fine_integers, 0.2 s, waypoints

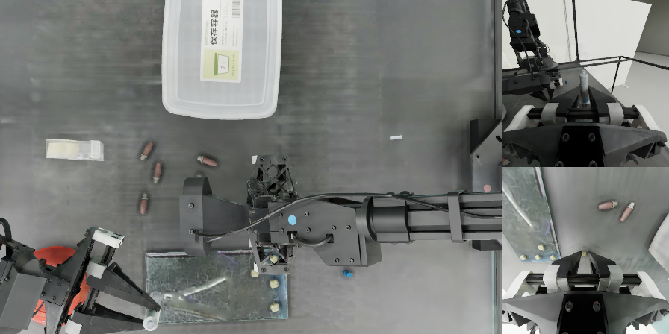R -37 -77 17, -1 1 -100, 100 1 -1, 10. L -152 78 138, -36 -93 -1, -93 36 -1, 15. Camera 16 12 859, 1 -8 -100, 0 -100 8
-3670,-7702,1664,-22023,-22210,-98,1049,-15227,7835,13812,9386,-13728,9354,1465

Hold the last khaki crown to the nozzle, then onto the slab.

-3661,-7588,1984,-22006,-22195,-127,0,-15236,7809,13806,9393,-13725,9354,0
